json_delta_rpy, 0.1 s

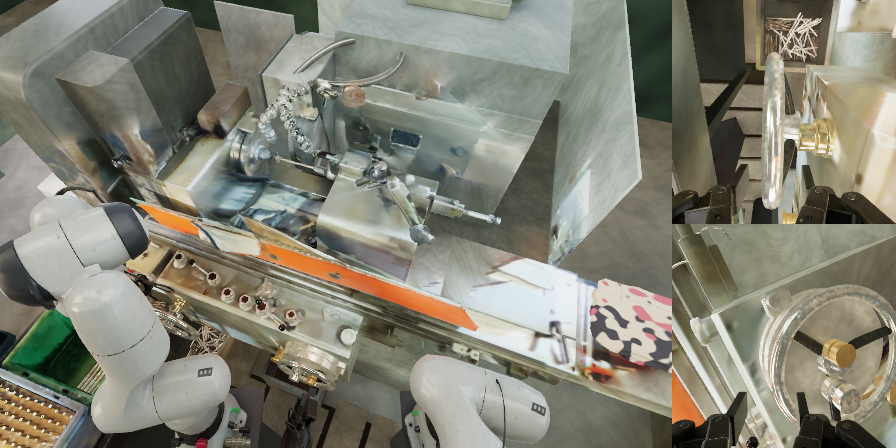R 69 54 -17, 95 -14 -29, -20 45 -87, 44. L 319 579 24, -1 -27 -96, 96 -29 7, 48. Camera -146 -50 1169, 57 2 -82, 2 -100 -2

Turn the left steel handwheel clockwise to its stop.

{"left": {"position": {"x": 3.3, "y": 10.5, "z": -8.3}, "rotation": {"roll": -1.8, "pitch": 0.7, "yaw": 0.2}, "grip": 0.54}}
